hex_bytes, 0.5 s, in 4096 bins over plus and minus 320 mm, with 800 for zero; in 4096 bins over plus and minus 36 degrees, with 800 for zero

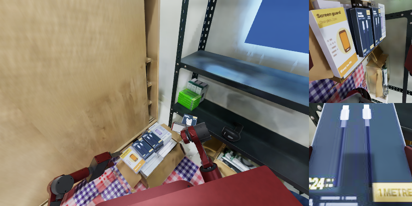R 209 628 510, 29 65 70, 93 0 -38, 83. L -234 731 356, 56 52 64, 49 -83 25, 92. Base. Head -14 40. Camera 1088, 0 64 77, 100 0 0

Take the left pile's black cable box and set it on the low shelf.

96EA32A115ED8059A438F79E63A87940D83E632000800800803800800
